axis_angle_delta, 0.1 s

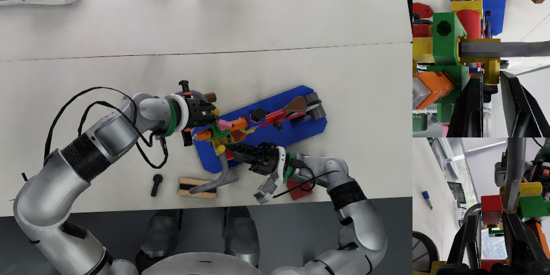R 256 -44 167, 21 96 17, 12 -20 97, 16. L 319 -9 217, 20 -68 -71, 96 29 -1, 12. Camera 176 -7 862, 15 2 -99, 3 -100 -1

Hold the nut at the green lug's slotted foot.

right position: 0.1 0.0 0.4; rotation: 0.81 -0.51 -0.28 0.7; gripper: 0.0
left position: 0.0 0.0 0.0; rotation: -0.58 0.58 -0.57 0.1; gripper: 0.0
